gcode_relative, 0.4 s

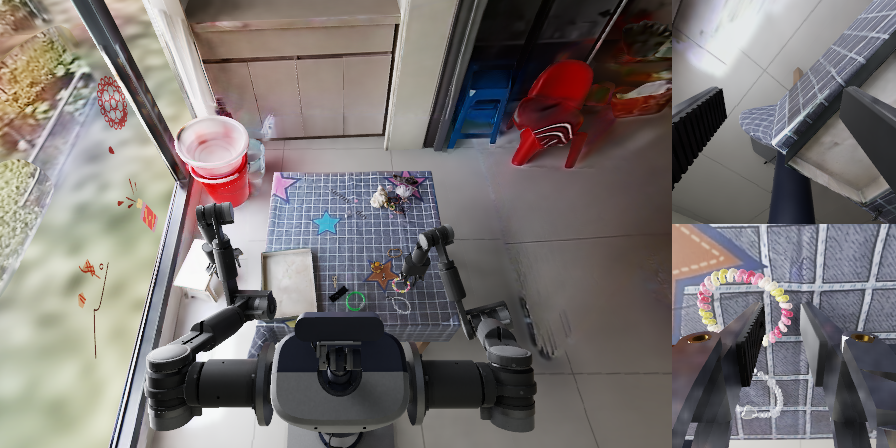R 460 -279 29, 0 0 -100, 0 -100 0, 26. L 446 413 159, -9 -1 -100, 66 -75 -5, 74. Camera -157 -2 1401, 55 1 -84, 0 -100 -1

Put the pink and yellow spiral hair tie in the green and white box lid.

T1 G91 G1 X-1.0 Y2.2 Z-11.0 A0.0 B0.0 C0.0 S24.9
T2 G91 G1 X0.0 Y0.0 Z0.0 A0.0 B0.0 C0.0 S73.4
